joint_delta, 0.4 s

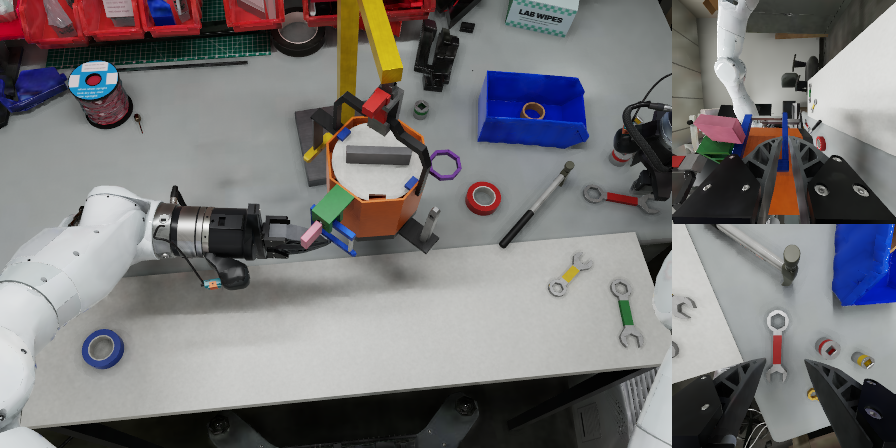R joints 26 -64 -98 -33 84 -11 74, 547 -476 70, 11 -5 -99, 95 -28 12, 43. L joints -18 -47 54 -74 46 -53 76, 436 39 161, -11 -99 -1, 2 1 -100, 7. Camera 94 51 899, 44 -4 -90, -8 -100 0

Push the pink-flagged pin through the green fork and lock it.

R500500500500500500500482 L500500500500500500500517
